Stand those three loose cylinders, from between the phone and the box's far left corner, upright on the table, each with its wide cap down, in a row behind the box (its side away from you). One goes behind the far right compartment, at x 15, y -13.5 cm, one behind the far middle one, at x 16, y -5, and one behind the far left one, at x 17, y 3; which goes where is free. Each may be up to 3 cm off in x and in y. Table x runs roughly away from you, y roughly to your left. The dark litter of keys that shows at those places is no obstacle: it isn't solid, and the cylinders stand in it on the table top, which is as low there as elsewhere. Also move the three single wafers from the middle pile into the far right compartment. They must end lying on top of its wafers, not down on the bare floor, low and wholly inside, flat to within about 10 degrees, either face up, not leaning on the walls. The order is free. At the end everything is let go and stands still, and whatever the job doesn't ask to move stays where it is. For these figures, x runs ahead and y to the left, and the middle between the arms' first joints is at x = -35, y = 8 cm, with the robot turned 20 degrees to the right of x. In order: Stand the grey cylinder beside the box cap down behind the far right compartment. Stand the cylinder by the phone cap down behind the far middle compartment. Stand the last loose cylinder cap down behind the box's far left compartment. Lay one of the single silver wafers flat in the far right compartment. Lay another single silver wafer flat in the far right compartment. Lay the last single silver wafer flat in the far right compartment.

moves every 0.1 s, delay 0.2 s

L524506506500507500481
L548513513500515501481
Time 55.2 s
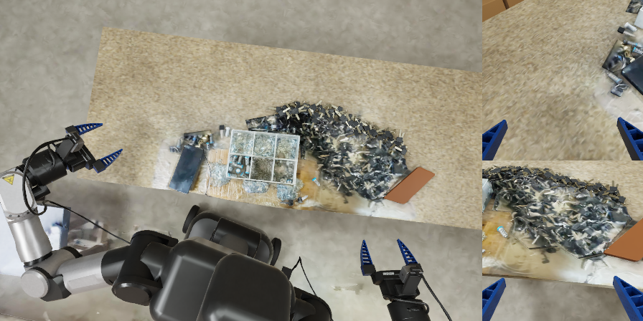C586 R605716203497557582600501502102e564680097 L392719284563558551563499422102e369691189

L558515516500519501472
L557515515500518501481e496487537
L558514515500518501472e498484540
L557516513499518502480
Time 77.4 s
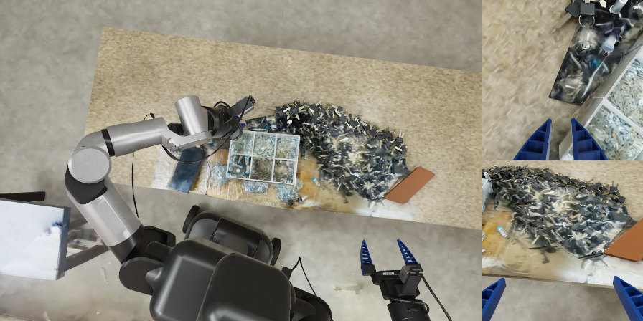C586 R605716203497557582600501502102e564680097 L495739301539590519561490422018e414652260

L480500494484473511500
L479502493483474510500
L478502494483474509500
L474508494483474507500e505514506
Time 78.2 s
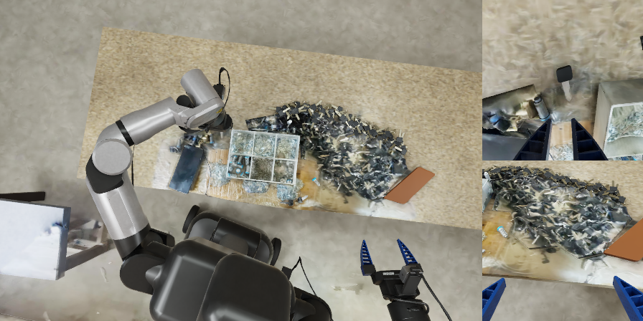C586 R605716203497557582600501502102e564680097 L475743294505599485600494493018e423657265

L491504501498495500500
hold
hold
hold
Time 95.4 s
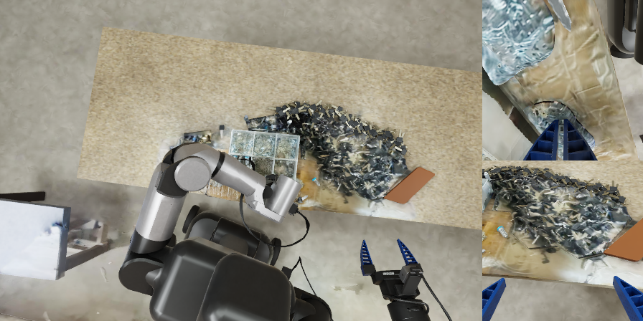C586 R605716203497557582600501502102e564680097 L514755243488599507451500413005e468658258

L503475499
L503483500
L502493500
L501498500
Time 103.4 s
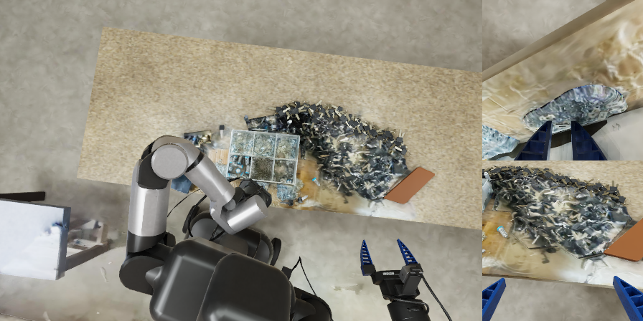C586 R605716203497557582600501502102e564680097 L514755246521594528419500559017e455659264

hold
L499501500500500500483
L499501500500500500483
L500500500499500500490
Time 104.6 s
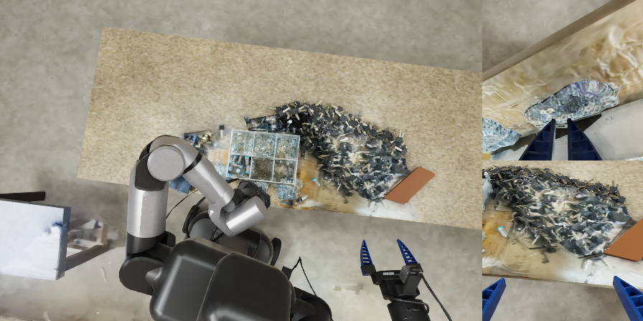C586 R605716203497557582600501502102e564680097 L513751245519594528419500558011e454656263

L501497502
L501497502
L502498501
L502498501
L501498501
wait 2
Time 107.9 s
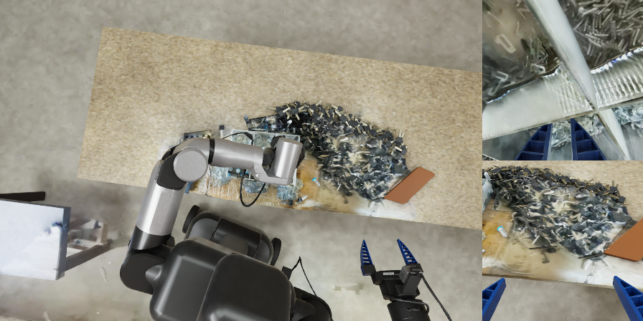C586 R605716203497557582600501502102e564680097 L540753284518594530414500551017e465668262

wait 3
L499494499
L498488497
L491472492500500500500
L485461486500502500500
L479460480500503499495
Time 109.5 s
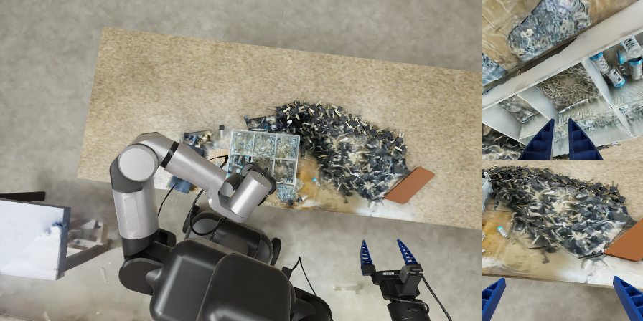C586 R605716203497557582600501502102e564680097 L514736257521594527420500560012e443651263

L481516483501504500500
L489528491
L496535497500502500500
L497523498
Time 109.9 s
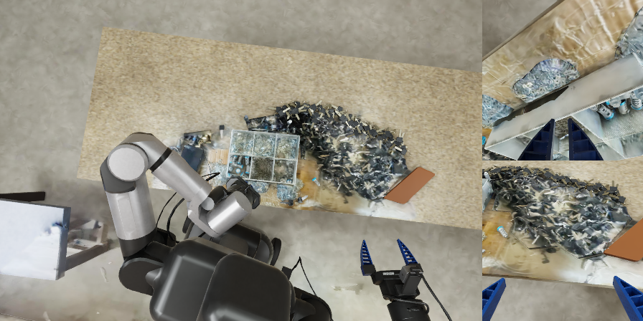C586 R605716203497557582600501502102e564680097 L504741247523594527424500565012e438651264

L497508498
hold
hold
hold
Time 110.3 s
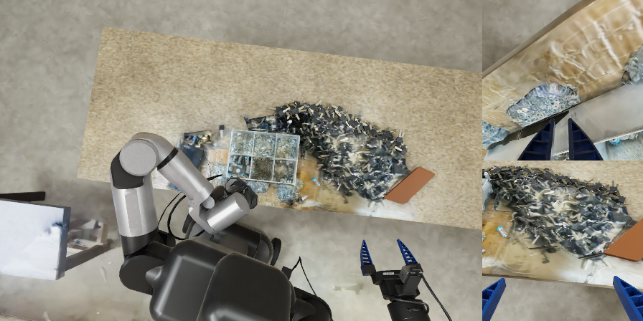C586 R605716203497557582600501502102e564680097 L503748246523594526425500566012e441657266

hold
L501508502
L502517504500499500500
L501517503
L501512502
L501508501
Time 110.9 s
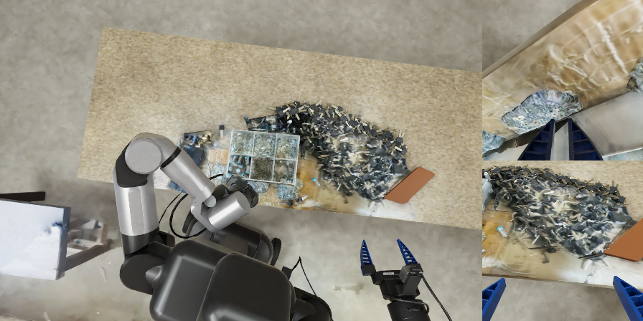C586 R605716203497557582600501502102e564680097 L504752248523594527424500565012e441659266

L500506500
L500503500
Le502496499
Le502496499
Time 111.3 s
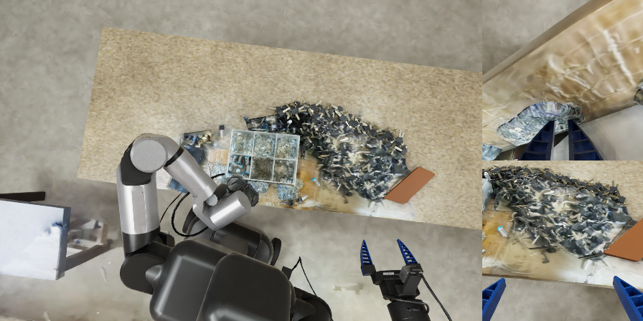C586 R605716203497557582600501502102e564680097 L504755248523594527424500565012e442661267

hold
hold
hold
L499501500499500501488
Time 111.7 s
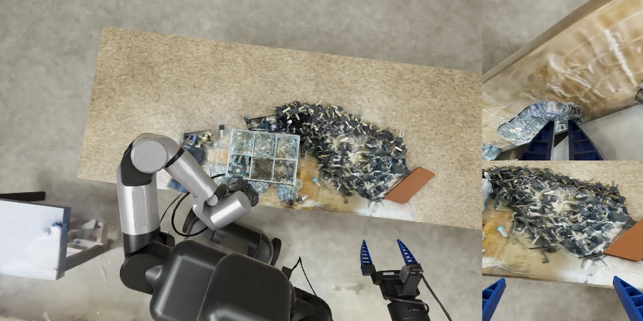C586 R605716203497557582600501502102e564680097 L505755248523593527424500565012e443660267

L499501500499500501488
hold
hold
hold
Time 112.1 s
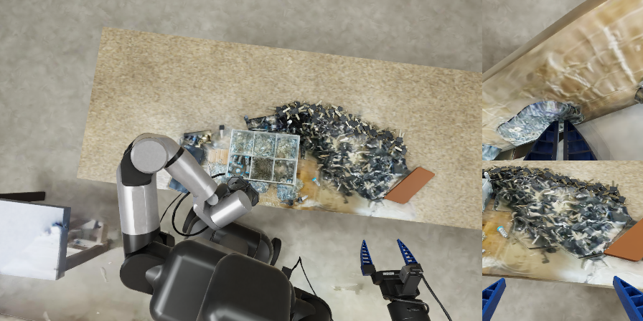C586 R605716203497557582600501502102e564680097 L505755248523594526424500565004e443660266

L498496499
L498492498
L498482498
L498475498
L500483501
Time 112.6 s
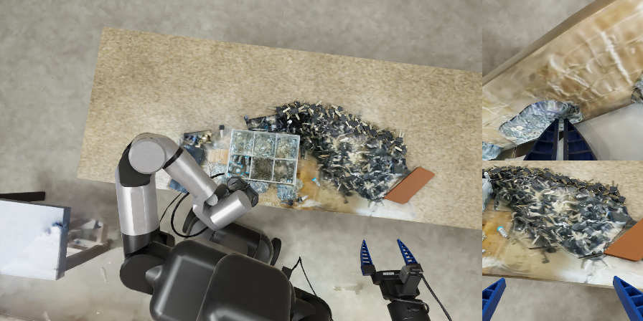C586 R605716203497557582600501502102e564680097 L504753247522594525424500565004e442659266

L501493502
L499498501
L500498501
L500499502
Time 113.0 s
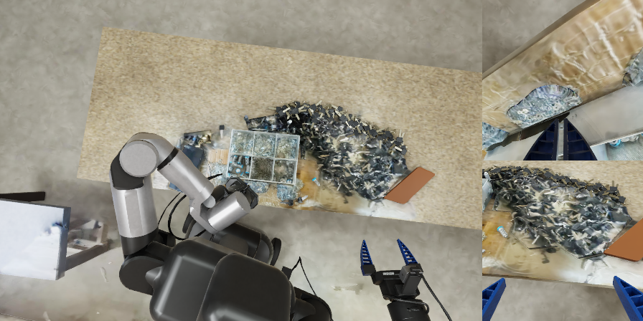C586 R605716203497557582600501502102e564680097 L503748247522594526424500565005e441654265

L500499502
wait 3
L505481504501498500496
L510464508500497500496
L526471521501494499496
L537487532501490499496
L542497534500490500496e528513502
L543500536500489500496e531516501
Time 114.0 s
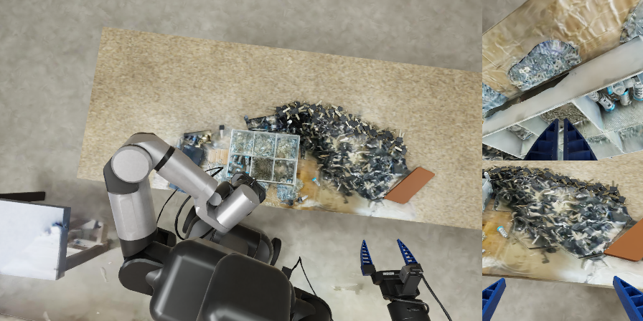C586 R605716203497557582600501502102e564680097 L512738255520594528419500558005e444651263

L542503533499488500496
L542503533499489500496
L535511529499490500496
L528519524499491500496
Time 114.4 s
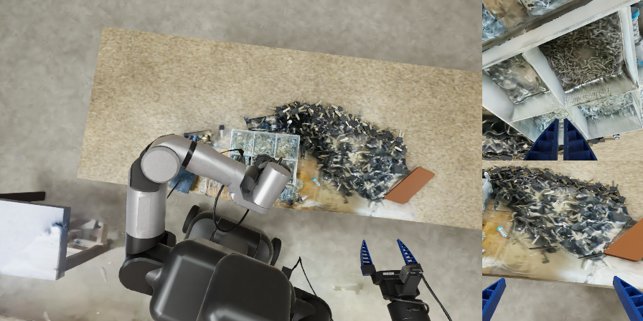C586 R605716203497557582600501502102e564680097 L528737269516594531411500546005e455655262

L519529515499494500496
L512534509500496500496
L505529504
L502521502
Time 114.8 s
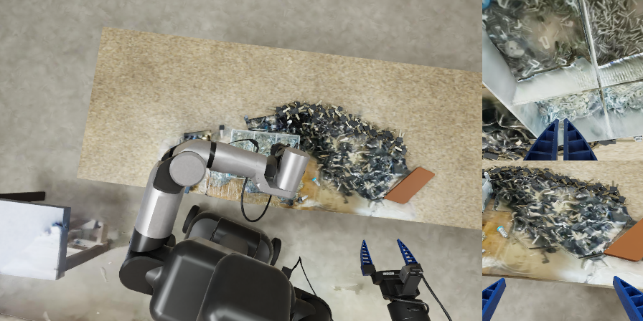C586 R605716203497557582600501502102e564680097 L539747279513594533406500535005e466662260

L501514501
L500511499
L500506498
L500504498
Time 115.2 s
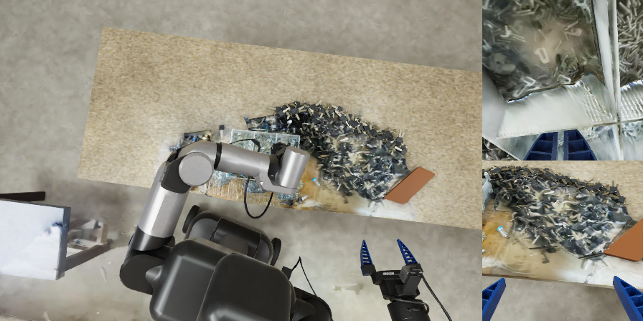C586 R605716203497557582600501502102e564680097 L540752280512594533406500535005e469667260

L501502498499500500514
L500502498499500500506
L500503497
L500503497
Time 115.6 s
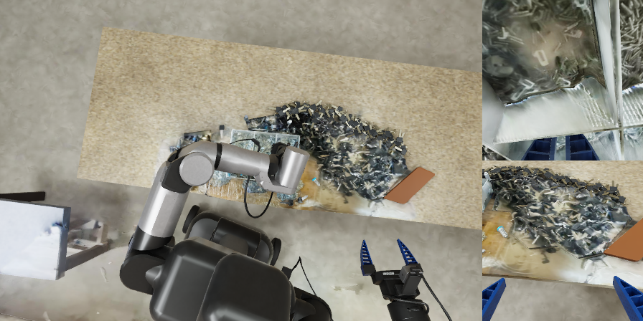C586 R605716203497557582600501502102e564680097 L540753280512594533406500535010e469667260

L501501498
L501501499
hold
hold
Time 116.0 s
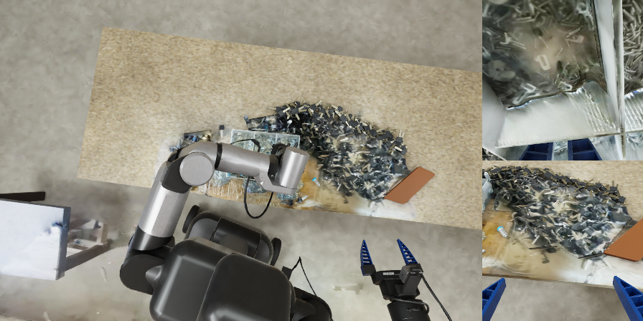C586 R605716203497557582600501502102e564680097 L540753279512594532406500535011e469667260

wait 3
L499495499
L499490498
L497479496501500500505
L494472494501500500505
L493467493500500500510
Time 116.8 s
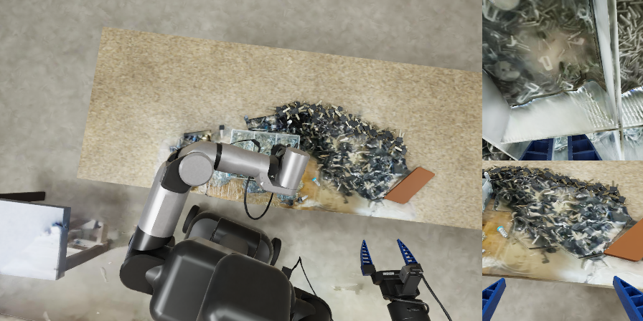C586 R605716203497557582600501502102e564680097 L539751278512594532406500535011e468666260

L492466492500499500508
L492465491501500499512
L492465491501500499508
L496478497
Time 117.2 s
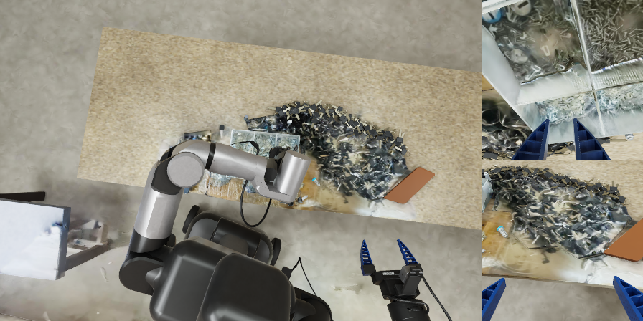C586 R605716203497557582600501502102e564680097 L536737273512594532406500535026e465658260

L500492500
L499498501
L499498501
L499498501
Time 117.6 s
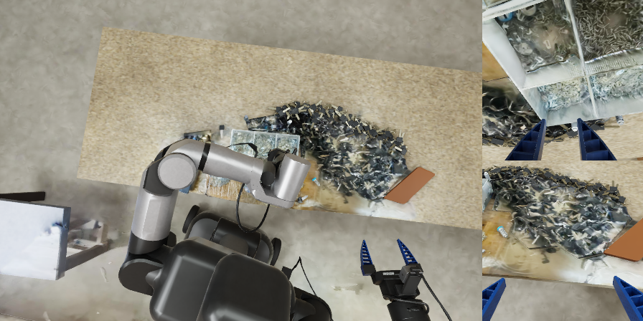C586 R605716203497557582600501502102e564680097 L535732272512594532406500535029e463654259

L499498502
hold
hold
hold
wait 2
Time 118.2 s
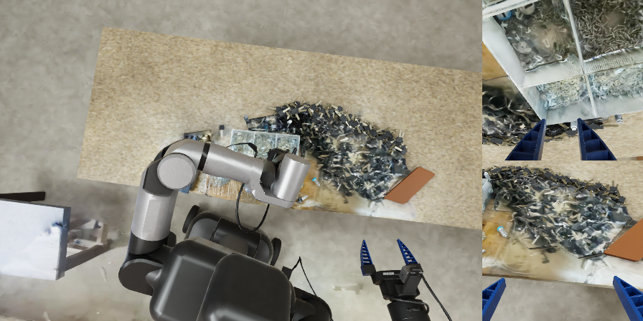C586 R605716203497557582600501502102e564680097 L535732272512594532406500535029e463654259

hold
hold
hold
hold
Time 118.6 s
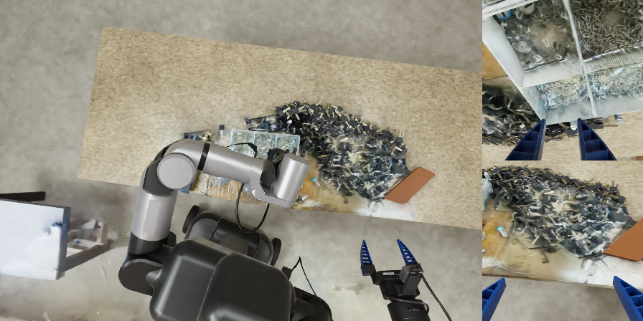C586 R605716203497557582600501502102e564680097 L535732272512594532406500535029e463654259

hold
hold
hold
hold
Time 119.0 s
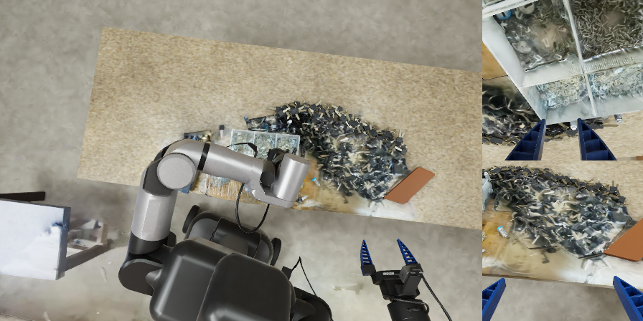C586 R605716203497557582600501502102e564680097 L535732272512594532406500535029e463654259

hold
hold
hold
hold
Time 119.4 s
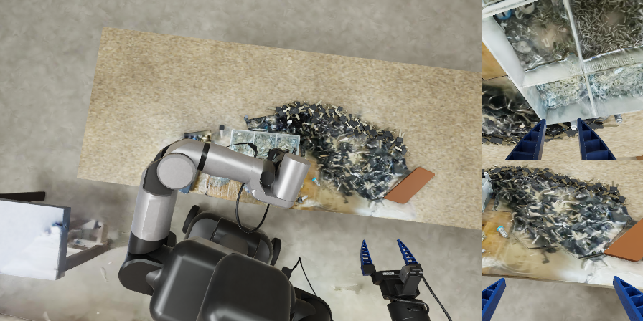C586 R605716203497557582600501502102e564680097 L535732272512594532406500535029e463654259

done
